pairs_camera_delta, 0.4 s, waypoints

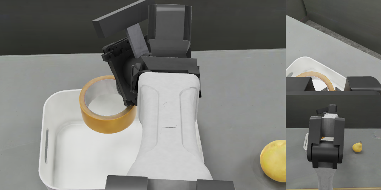R -31 -10 748, -46 -14 88, 82 -44 36, 13. Camera 721, 0 -63 -78

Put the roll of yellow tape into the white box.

position x=-4 y=+51 z=+45 rotation rx=-0.3 ry=+0.0 rz=+0.5 grip=-13
